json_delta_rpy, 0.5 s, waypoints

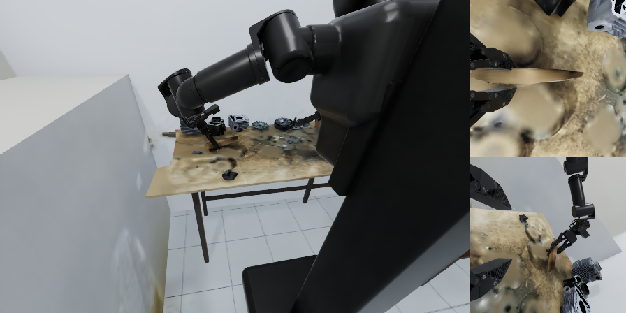R 359 -41 185, -3 94 -33, 84 -16 -53, 84. L 463 396 37, 14 -42 -90, -95 -31 0, 30. Camera -447 413 555, 82 -12 -55, -15 -99 0

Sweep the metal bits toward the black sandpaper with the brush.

{"right": {"position": {"x": -0.2, "y": 0.3, "z": 0.1}, "rotation": {"roll": 0.1, "pitch": 0.1, "yaw": 0.0}, "grip": 0.83}, "left": {"position": {"x": -31.2, "y": -4.5, "z": -0.8}, "rotation": {"roll": 0.1, "pitch": 0.5, "yaw": -0.4}, "grip": 0.19}}
